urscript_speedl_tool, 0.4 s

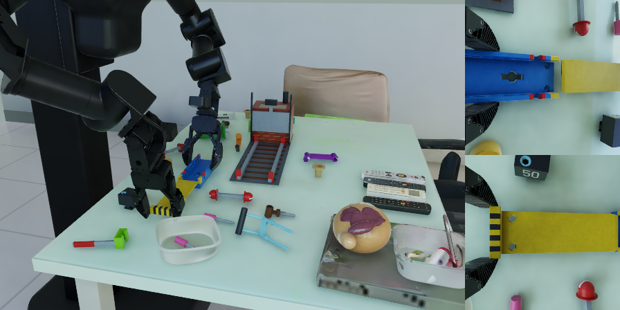R -177 534 943, 6 97 25, 97 1 -25, 68. L -101 534 1242, -13 87 -48, -97 -1 25, 68. Camera 556, 0 37 93, 100 0 0

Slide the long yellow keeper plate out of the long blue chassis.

speedl(in_tool([-0.013, 0.001, -0.003, 0.00, 0.00, 0.00]), a=5) # right
rq_move(189) # right
speedl(in_tool([0.000, 0.000, 0.000, 0.00, 0.00, 0.00]), a=5) # left
rq_move(189) # left
